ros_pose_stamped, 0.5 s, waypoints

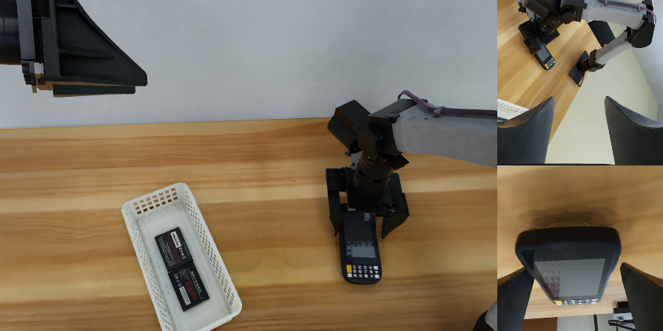R 233 -181 25, -10 -2 -99, -12 -99 3, 86. L 234 162 433, 23 -92 -31, -54 -38 75, 51. Camera -64 74 723, 54 -7 -84, -7 -100 3
right_pose: {position: {x: 0.2326, y: -0.1812, z: 0.0247}, orientation: {x: 0.997, y: -0.061, z: -0.048, w: 0.014}}
right_gripper: {position: 0.0861}
left_pose: {position: {x: 0.2341, y: 0.1618, z: 0.4330}, orientation: {x: 0.791, y: -0.166, z: 0.259, w: 0.529}}
left_gripper: {position: 0.0512}

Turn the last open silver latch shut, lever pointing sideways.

right_pose: {position: {x: 0.2422, y: -0.1765, z: 0.1033}, orientation: {x: 0.994, y: -0.060, z: 0.087, w: 0.009}}
right_gripper: {position: 0.0870}
left_pose: {position: {x: 0.2341, y: 0.1618, z: 0.4330}, orientation: {x: 0.790, y: -0.167, z: 0.260, w: 0.529}}
left_gripper: {position: 0.0518}
